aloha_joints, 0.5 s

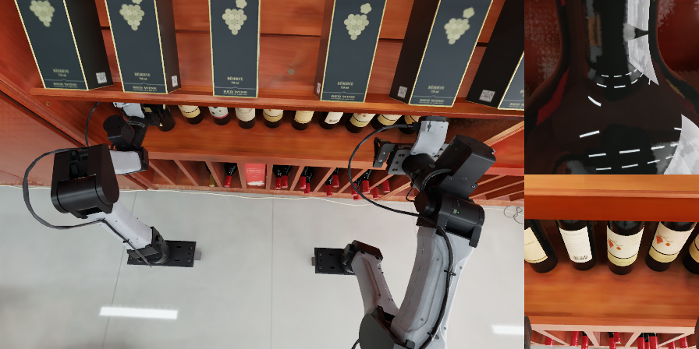R joints -17 52 65 -48 -16 -10, 277 -338 305, 84 3 -55, 3 -100 -1, 98. L joints 16 108 41 66 22 0, 482 372 160, 99 -11 -2, -11 -99 0, 70. Camera -10 -14 837, 33 0 -94, 5 -100 1
[0.275, 1.893, 0.717, 1.153, 0.387, 0.007, 0.71, -0.305, 0.901, 1.127, -0.830, -0.283, -0.180, 1.00]

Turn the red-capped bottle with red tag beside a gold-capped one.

[0.474, 1.846, 0.681, 1.150, 0.978, 0.014, 0.51, -0.305, 0.901, 1.127, -0.830, -0.283, -0.180, 1.00]
